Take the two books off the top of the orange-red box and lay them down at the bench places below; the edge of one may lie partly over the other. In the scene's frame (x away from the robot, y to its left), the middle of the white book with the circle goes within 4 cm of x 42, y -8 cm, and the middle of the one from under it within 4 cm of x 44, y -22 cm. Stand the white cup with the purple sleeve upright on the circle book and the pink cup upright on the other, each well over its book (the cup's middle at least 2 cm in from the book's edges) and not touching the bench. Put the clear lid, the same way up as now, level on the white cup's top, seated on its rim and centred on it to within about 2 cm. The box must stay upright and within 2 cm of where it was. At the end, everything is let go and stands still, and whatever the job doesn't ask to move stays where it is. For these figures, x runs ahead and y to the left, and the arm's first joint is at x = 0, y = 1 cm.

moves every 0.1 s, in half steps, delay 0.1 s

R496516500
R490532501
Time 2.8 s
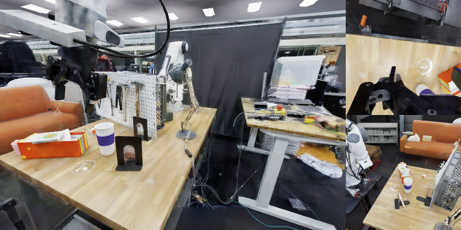C517 R433530337471596502408472526087e371434252

R484554502
R482564504
R482564504
R483554506
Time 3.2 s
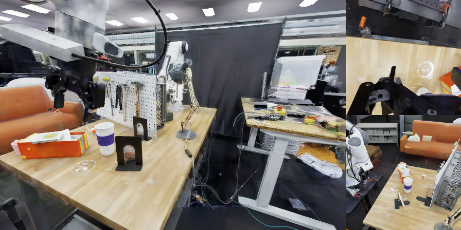C517 R431538336471596501408472527087e372434253

R487542507
R489532509
R491526509
R491522509
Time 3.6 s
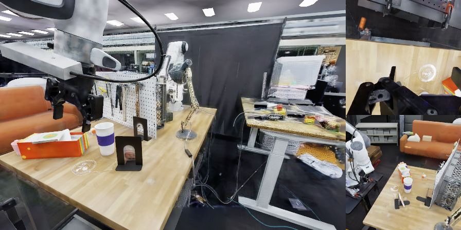C517 R429544336471596501408472527087e372434254

R491522509
R491520511
R491518511
R491518511
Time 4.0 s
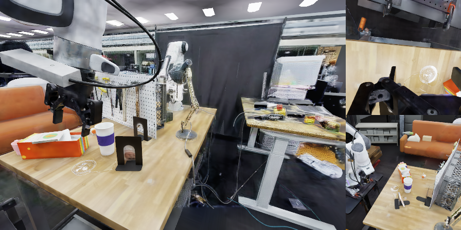C517 R429546336472596501408472527087e373434255

R493512511
R495508511
R495504511
R495502511
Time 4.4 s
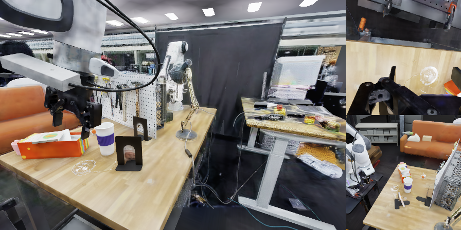C517 R428548336472596500408473527087e373433255

R495502511504500502460
R497502508504500502460
R499500506502500500460
R500500502502500500460
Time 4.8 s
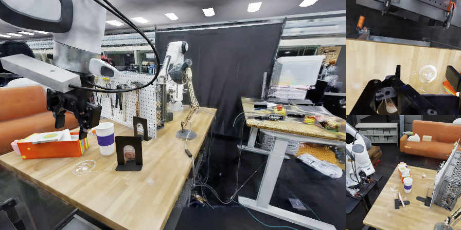C517 R428548337471596502408472526063e373433255

R500500500500500500460
R500500500500500500460
R500500500500500500460
R500500500500500500467
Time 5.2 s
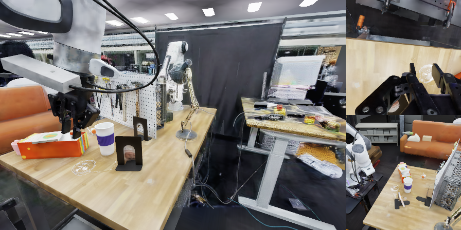C517 R428548337471596502408472526028e373433255

R500500500500500500477
R500500500500500500488
hold
hold
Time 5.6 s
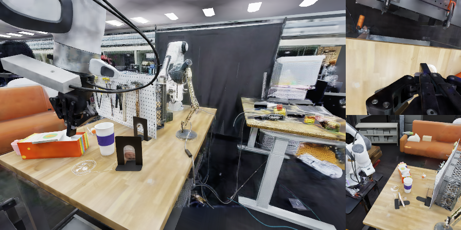C517 R428548337471596502408472526000e373433255

hold
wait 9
R487506505497508506540
R473512511495516511540
R454520519490530519540
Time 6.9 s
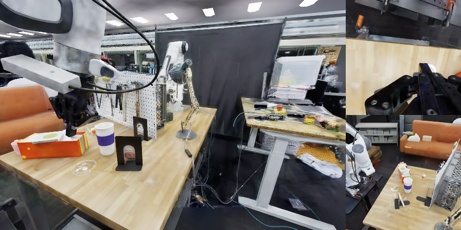C517 R426548338469595503409470528013e374433256

R440524523482540524540
R432526525479544526540
R430526526475546529540
R432524525473544529540
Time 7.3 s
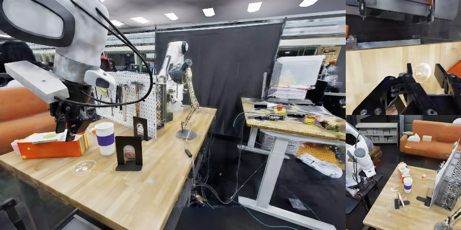C517 R418552342459591505420461546051e376432260

R438520523475540527536
R448514518476534523527
R457508515478528518517
R463504512479524514507
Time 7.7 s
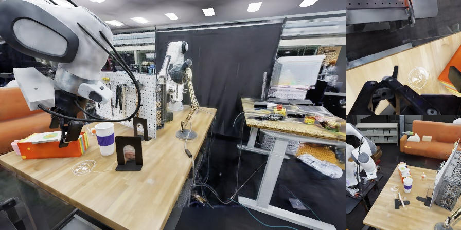C517 R410556345449586506435457562088e378432265

R469500511483520512500
R473498509485518512500
R475498509485516512500
R479496506487512509500
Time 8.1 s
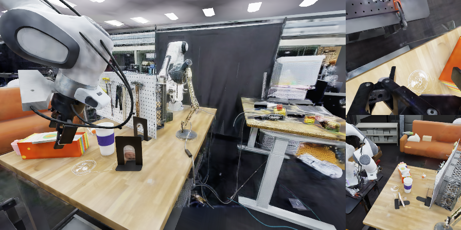C517 R406557347445583506443457570087e379431268

R479496506487512509500
R477496507487512509500
R481496506489510507500
R486494503490506505500
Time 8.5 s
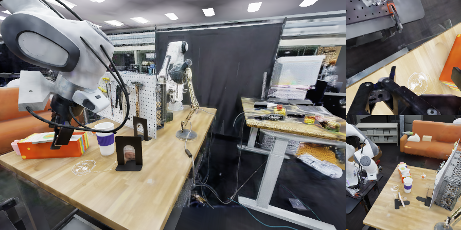C517 R404558348443582507447457573087e380431269

R488494501492504505500
R490492501492504505500
R492492501492502503500
R492492501492502503500
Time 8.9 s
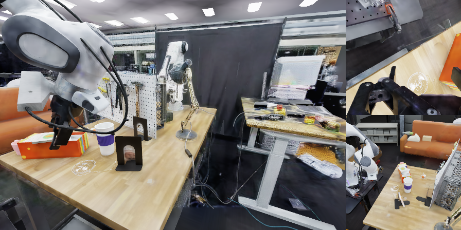C517 R404558348442582507448457574087e380431270

R494492501494502503500
R498494502
R502496502
R504498500
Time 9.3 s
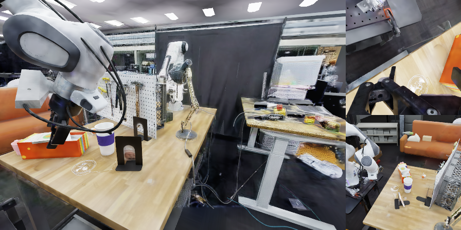C517 R402557348441581505450459576087e380431270

R504500500
hold
hold
hold
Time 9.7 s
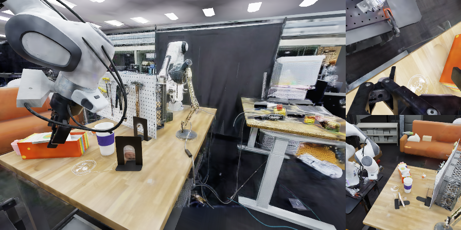C517 R403557348441581505450459576087e380431270

hold
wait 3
R496500500498500500500e500500502
R487504505494508505500e503500508
R473508511489518511500e504500520
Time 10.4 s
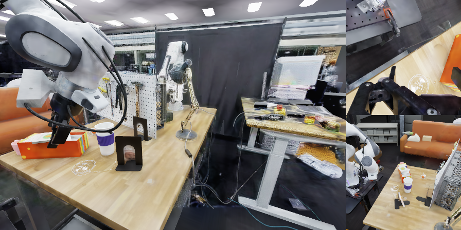C517 R402557348441581505450459577087e380431271

R456514521482530518500e510500533
R439520529473540527500e513500549
R423526534463550532500e517502563
R414530542456558539500e520504574
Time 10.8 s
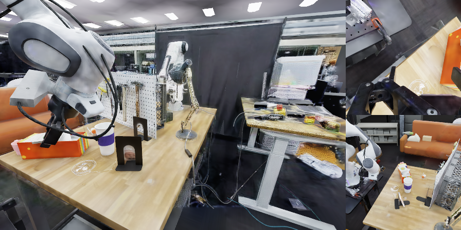C517 R395558352433574508469463588087e381431276

R405534549448564544500e523508584
R401536551439570549500e526512592
R399538555431574554500e528518595
R402538559426576556500e529522599
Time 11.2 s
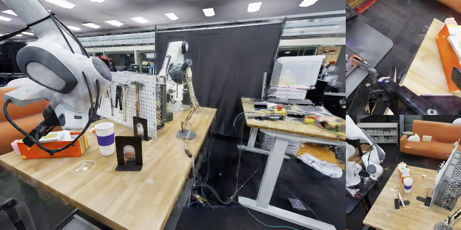C517 R379562360421559515508486599087e384433287

R404540563420578561500e529528603
R411542566416578563500e529534603
R415546566413576566500e527538604
R421550565413572566500e525544602
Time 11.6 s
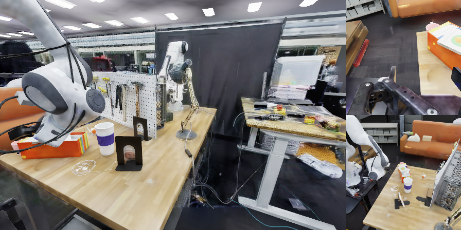C517 R365566370413540529543532585087e388436301

R428552564413568568500e523548600
R438554561415564568500e520550594
R450556556417560565500e520552588
R459560551420556563500e517552581
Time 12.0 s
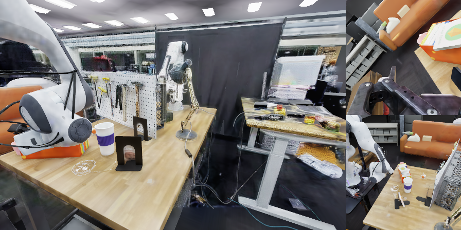C517 R354572380415524546546576546087e391443314

R466560542428552558500e514550573
R474558535435546553500e511548563
R481554526443540548500e508544553
R486548520452532539500e505536544
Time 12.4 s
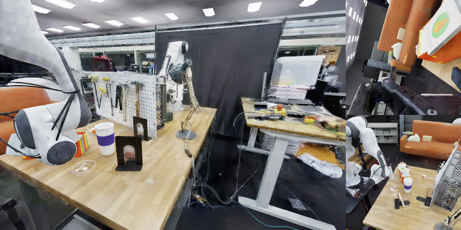C517 R349578387422517560527596508087e393449323

R491542513461526530500e502528534
R494532505472518521500e498520522
R496522498481510512500e497510512
R497514494489504505500
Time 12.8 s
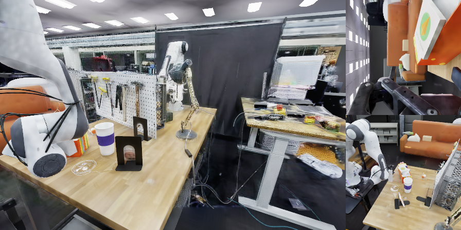C517 R348582390426516566514599492087e394453328

R499512494492502501500
R499510492494500499500
R499510492494500499500
R499510490
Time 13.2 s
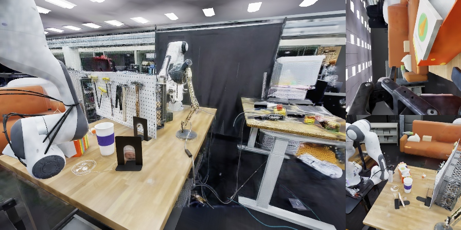C517 R348583390427515566512599490087e395454328

R499510490
R499508492
R501506494
R501502494
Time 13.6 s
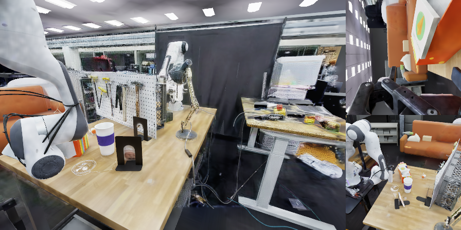C517 R348584389427517566512599488087e394454329

R502500496
R502498498
R502496500
R502496500
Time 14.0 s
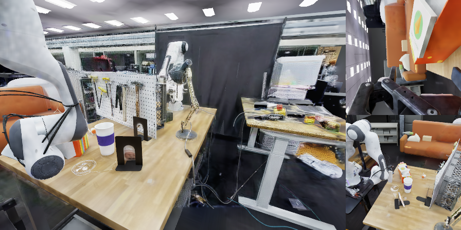C517 R348584389427518566513598488087e394454329

R500494500
R500494500
R500494500
R500494500
R500494500
R500496498
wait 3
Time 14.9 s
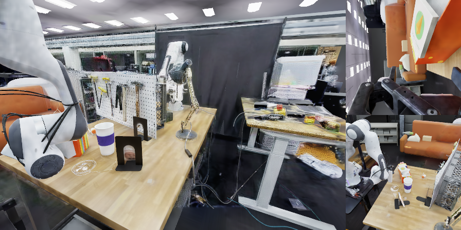C517 R348584389427518566513598488087e394453328

hold
hold
R489508513504500504460
R479516524507500507460
R464524540511502513461
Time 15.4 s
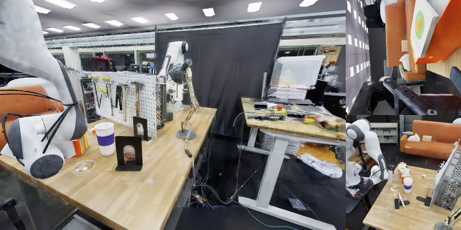C517 R348583389427517566513598488074e394454329

R453532551514502515471
R451540554516500514481
R455542549515500512492
R468538540513502511500
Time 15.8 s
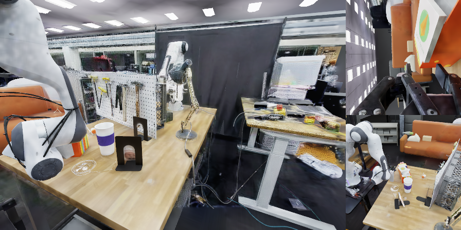C517 R343585394426511566507599491044e394458333

R476530535511502509500
R479524530511502505500
R481518528511502505500
R479514528508502503500
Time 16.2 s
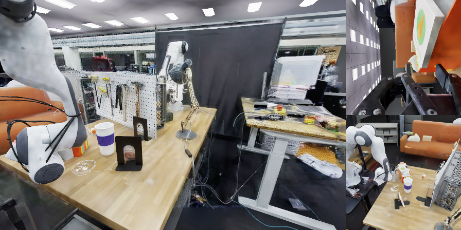C517 R339588398426507567504600494045e394464338

R480514524508502503500
R480514524508502503500
R480514522506502501500
R484516520506502501500
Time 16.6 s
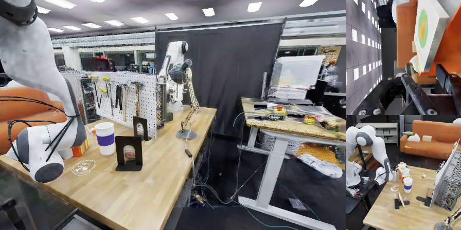C517 R337587400426506567503600495045e393465339

R488516515506502501500
R493516513506502501500
R495518511
R497516510
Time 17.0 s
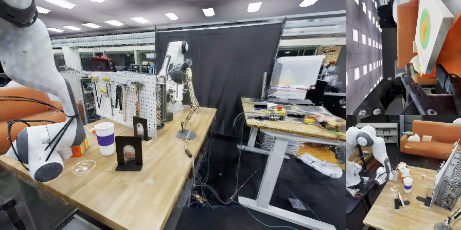C517 R336587401426506567503600495045e393465339

R497516510506502501460
R497514508504502502460
R497510506504502502460
R500504504502502502469
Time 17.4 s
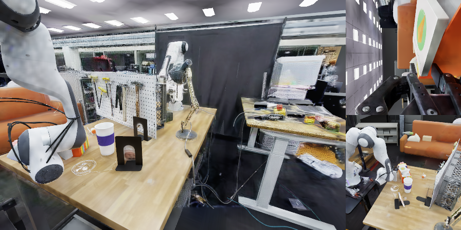C517 R335590402426505567503600497021e393468341

R502498504502502502479
R504500502500500500488
R504500504498500498488
R504500504498500498488
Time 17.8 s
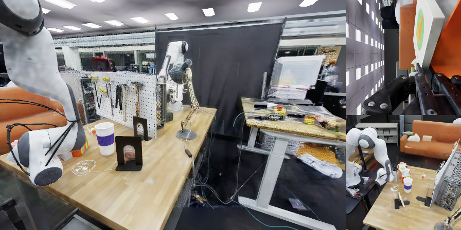C517 R335589402426503567502600498012e394469341

R504500504
R504500504
R504500504
R504500502
R504500504
R504500502
R504500502
R504500502
R504500502
R504500502
R504500502
R504500502
R504484502
R504468502
R512448499
R519430494
R536414484496500496490
R552406474493500495490
R568420456489498493490
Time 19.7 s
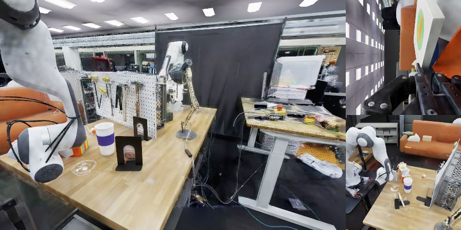C517 R338583403427503569503600499011e394464337

R578436437487496491490
R582452425485496492490
R586462422485496492490
R584468422485496492490
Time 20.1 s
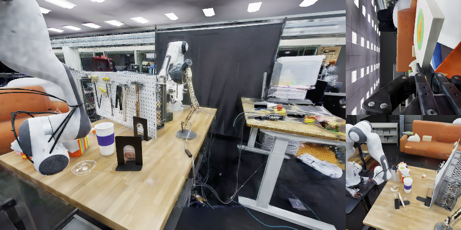C517 R350578397428509569508600495011e396455329

R580470425485496492490
R580476425485496492490
R579480427485496494490
R577484427487496493490
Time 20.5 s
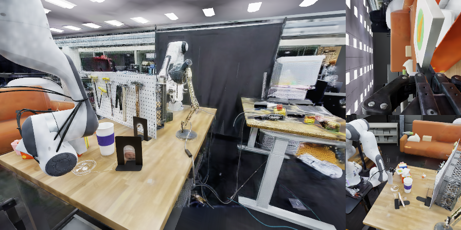C517 R363578390429515569512599491011e399451323

R577492429487496493490
R575498432487496493490
R573502434485496494490
R573504434485496494490
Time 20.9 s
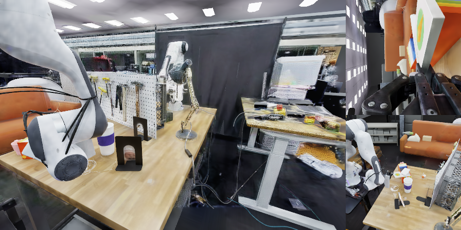C517 R376581382430521568517598487011e403450319

R576506437487496493490
R578506439487496493490
R580510443487496493490
R580512443485496496490
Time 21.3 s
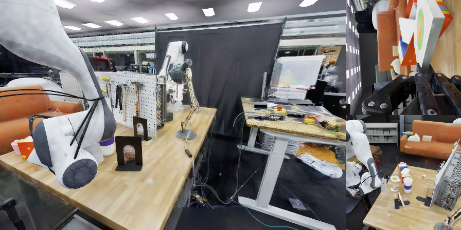C517 R388584374432527568521596483011e407450317

R578516443485496496490
R580520443485496496490
R580522443485498496490
R580524443485498496490
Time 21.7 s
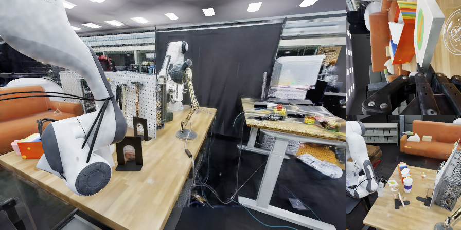C517 R400587367433533567525594479011e411451315

R580524443485496496490
R580524443485496496490
R580524443486496498490
R580524443486496498490
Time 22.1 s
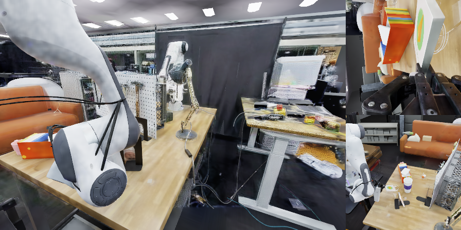C517 R413591360435538566529592475011e415453314

R580524443486496498490
R578524443488496497490
R556514458490496499490
R546514463490496501490
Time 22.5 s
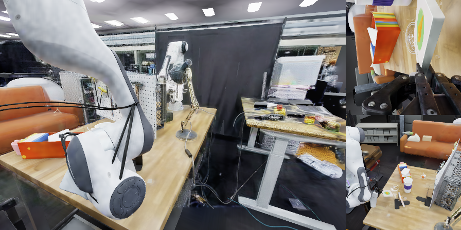C517 R423595354437543565533590472011e419456314

R537514468490496501490
R531512470492496501490
R527514471492496503490
R521514474492496503490
